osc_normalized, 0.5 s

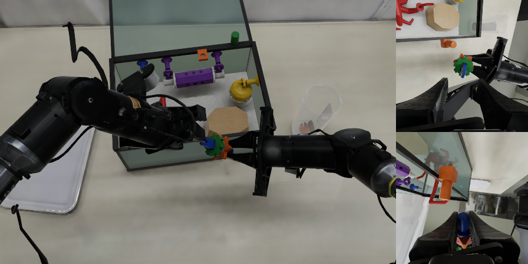R 249 -53 199, 22 85 -47, -97 16 -17, 14. L 241 25 287, 8 -59 -80, 3 -80 59, 42. Camera 3 4 852, 40 1 -92, -2 -100 -1

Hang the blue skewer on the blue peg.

[0.036, 0.069, 0.013, -0.143, -0.076, -0.088, 1.00, 0.019, 0.036, -0.017, 0.023, 0.263, 0.492, 0.32]
